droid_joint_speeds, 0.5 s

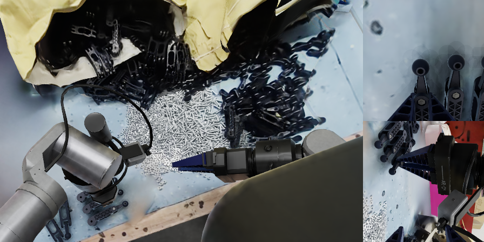R joints -3 -19 19 -76 74 -52 -112, 299 -6 130, 28 91 -30, 9 29 95, 40. L joints -47 33 -65 -71 51 67 123, 343 166 27, 0 0 -100, -99 -11 0, 14. Camera 126 56 998, 29 -11 -95, -36 -93 0

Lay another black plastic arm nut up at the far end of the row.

[0.00, 0.00, 0.00, 0.00, 0.00, 0.00, 0.00, 0.61, 0.00, -0.03, -0.01, 0.05, -0.02, -0.02, 0.00, 0.75]
